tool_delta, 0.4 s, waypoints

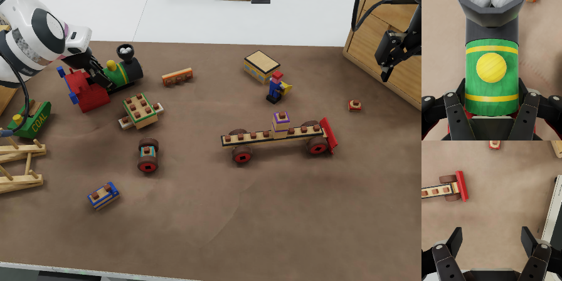R 367 452 494, 1 100 0, 100 -1 -4, 80. L -333 663 753, 36 91 23, 52 1 -86, 67. Camera 703, -3 79 61, 100 4 0

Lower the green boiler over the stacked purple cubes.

R500500500500500500499 L519504464500500500459
